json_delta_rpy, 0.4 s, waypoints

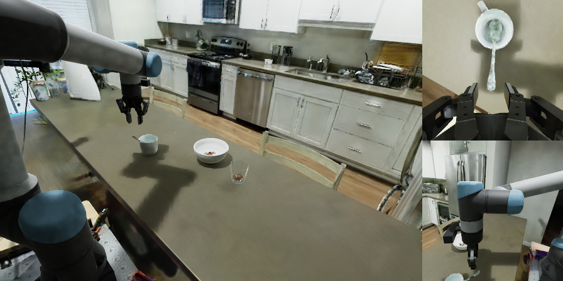R 384 342 215, -4 -2 -100, 57 -82 -1, 38. Camera -19 -499 613, 63 61 -48, 71 -70 4

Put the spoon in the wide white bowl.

{"arm": {"position": {"x": 6.9, "y": 2.4, "z": -85.8}, "rotation": {"roll": -4.2, "pitch": 5.9, "yaw": -4.9}}}
